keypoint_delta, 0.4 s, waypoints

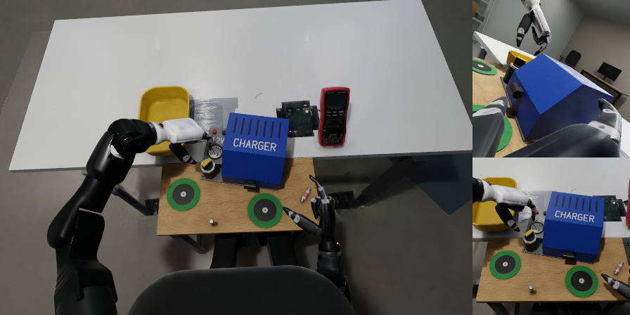R 128 743 220, -77 -7 63, 58 -49 65, 95, tips -4 60 170, -4 170 174, -16 96 119, -34 97 119, -51 98 109. L -129 733 333, 26 93 -24, 73 -3 68, 49, tips -14 85 171, -15 155 177, 1 103 121, 22 107 121, 38 109 117. Camera 853, -4 91 40, 100 5 0

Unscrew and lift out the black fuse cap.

L511537493493500494500498500t500500500i500500500
